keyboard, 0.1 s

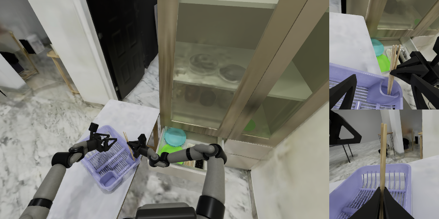R -210 797 446, -90 -1 43, 42 24 88, 3. L -290 719 432, 64 44 63, 77 -35 -54, 71. Camera 986, 0 74 67, 100 0 0

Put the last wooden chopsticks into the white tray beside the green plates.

R> r2 x3
